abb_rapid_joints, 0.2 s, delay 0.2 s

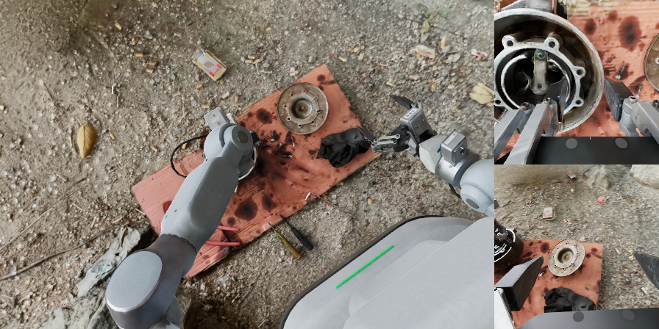R joints -114 74 29 123 11 -13 3, 308 -220 255, 82 10 -56, 12 -99 1, 101. L joints 8 -66 73 -70 -128 26 -37, 435 40 70, 7 -19 -98, -8 -98 19, 40. Camera 281 149 1283, 9 -7 -99, -58 -81 0
T_ROB_R: MoveAbsJ [-113.9,73.5,28.6,122.7,11.4,-13.5,2.6], vmax, fine, tool0;
T_ROB_R: g_MoveTo 101.4;
T_ROB_L: MoveAbsJ [7.6,-65.7,72.7,-70.3,-127.7,25.6,-37.0], vmax, fine, tool0;
T_ROB_L: g_MoveTo 40.1;

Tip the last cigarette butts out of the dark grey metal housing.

T_ROB_L: MoveAbsJ [7.4,-59.1,71.7,-69.9,-124.6,30.3,-21.5], vmax, fine, tool0;
T_ROB_L: g_MoveTo 0.0;
